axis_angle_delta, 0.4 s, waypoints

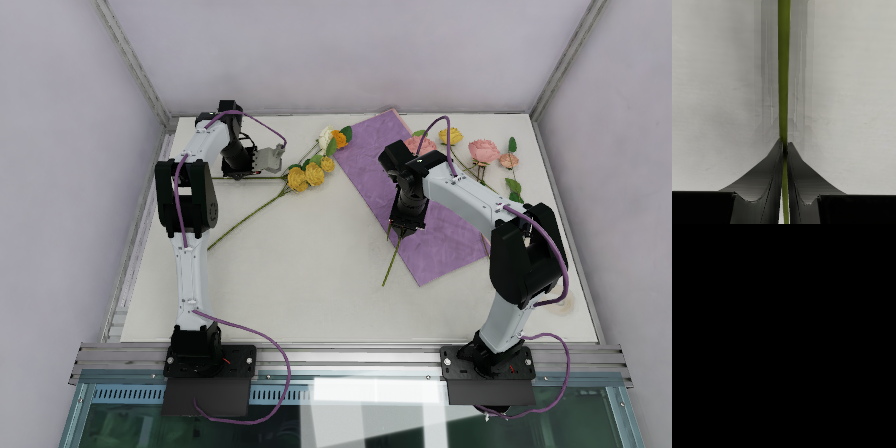R 284 -131 98, 17 -3 -98, 30 95 3, 4. L 504 306 23, 14 -13 -98, -99 -1 -13, 4. Camera -172 7 950, 49 2 -87, 1 -100 -2

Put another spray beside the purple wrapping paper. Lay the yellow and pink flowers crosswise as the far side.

right position: 0.2 -0.2 0.7; rotation: -0.74 -0.53 -0.41 2.4; gripper: 0.0
left position: -0.2 -0.1 -0.7; rotation: -0.89 0.17 -0.43 2.3; gripper: 0.0
